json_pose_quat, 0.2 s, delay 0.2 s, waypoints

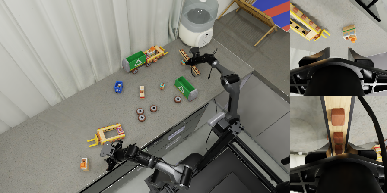R 533 -420 83, 65 7 -75, 9 98 16, 31. L 224 471 206, 54 39 -75, -58 81 0, 41. Camera -135 486 1302, 43 -30 -85, -58 -81 0
{"right": {"position": [0.533, -0.420, 0.083], "rotation": [0.345, 0.069, 0.934, 0.063], "gripper": 0.031}, "left": {"position": [0.224, 0.471, 0.206], "rotation": [0.340, -0.284, 0.890, 0.108], "gripper": 0.041}}

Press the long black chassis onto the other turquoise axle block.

{"right": {"position": [0.537, -0.426, 0.074], "rotation": [0.358, 0.074, 0.929, 0.055], "gripper": 0.000}, "left": {"position": [0.225, 0.471, 0.206], "rotation": [0.341, -0.281, 0.890, 0.108]}}
